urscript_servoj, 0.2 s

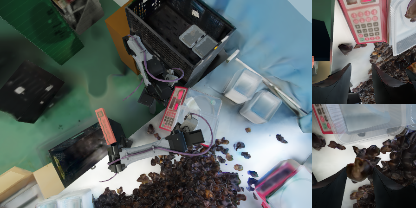R joints 38 100 99 -75 -13 -42, 262 -4 198, 5 32 -95, 99 -14 0, 40. L joints -37 40 55 -82 -11 -114, 119 140 195, 41 -8 -91, 89 -16 42, 32. Camera 168 -67 1058, -9 21 -97, 91 41 0
servoj([0.6649, 1.7469, 1.7242, -1.3060, -0.2279, -0.7360]) # right
rq_move(137) # right
servoj([-0.6482, 0.7024, 0.9605, -1.4328, -0.1838, -1.9949]) # left
rq_move(160) # left

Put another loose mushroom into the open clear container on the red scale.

servoj([0.7306, 1.8677, 1.8463, -1.3133, -0.1899, -0.6416]) # right
rq_move(143) # right
rq_move(161) # left
